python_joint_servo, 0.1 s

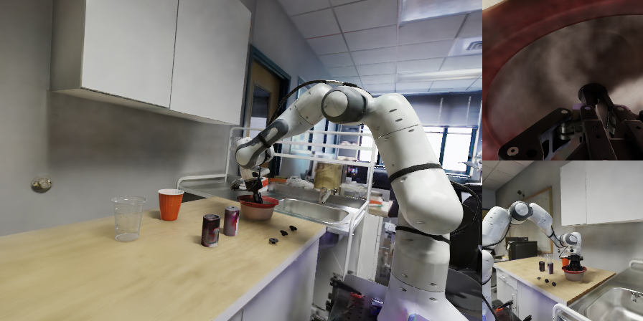R joints 0 26 -15 -102 -8 111 140, 546 -191 171, -32 -18 -93, 50 -87 0, 13. Camera 85 741 464, 54 -84 -6, -83 -54 9
arm.servo_j([-0.007, 0.446, -0.259, -1.786, -0.146, 1.929, 2.445])
arm.gripper.move(0.013)

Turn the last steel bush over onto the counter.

arm.servo_j([-0.004, 0.434, -0.259, -1.805, -0.146, 1.938, 2.447])
arm.gripper.move(0.000)
